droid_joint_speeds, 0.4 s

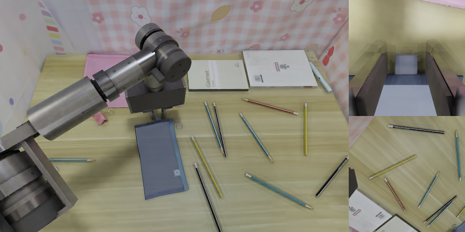R joints 56 102 74 97 -158 -55 -65, 377 -389 322, -2 -1 -100, -70 71 1, 80. L joints -131 -101 148 -65 -27 96 -67, 538 108 18, 3 0 -100, 18 -98 0, 27. Camera 212 81 586, 49 -4 -87, -4 -100 2

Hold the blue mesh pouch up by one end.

[0.00, 0.00, 0.00, 0.00, 0.00, 0.00, 0.00, 0.00, 0.00, 0.00, 0.00, 0.03, 0.01, -0.02, 0.01, 0.67]
